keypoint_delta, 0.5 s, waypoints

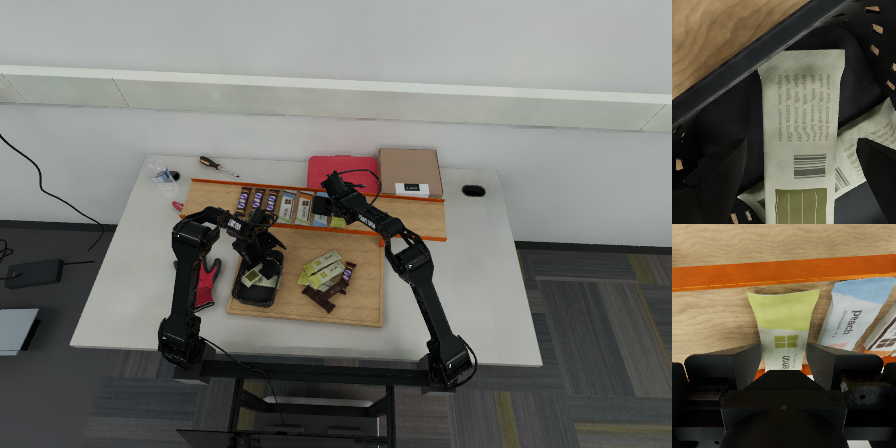R 38 1030 660, -6 85 53, -99 -12 8, 44. L -229 1155 500, 11 99 -5, 73 -11 -68, 63. Camera 1213, 2 86 50, 100 -3 0

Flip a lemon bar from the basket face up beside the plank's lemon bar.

R500502500515502499486499501 L501507499474505524524496477
